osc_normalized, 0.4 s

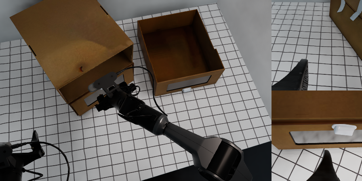R 416 31 175, 59 24 -77, 36 -93 -2, 58. L 288 316 271, 86 6 -51, 6 -100 -2, 100. Camera 85 11 968, 37 -8 -92, -22 -98 0

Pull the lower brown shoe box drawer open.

[0.027, 0.005, -0.104, -0.034, 0.069, 0.012, -0.18, 0.000, 0.000, 0.000, 0.000, 0.000, 0.000, -1.00]
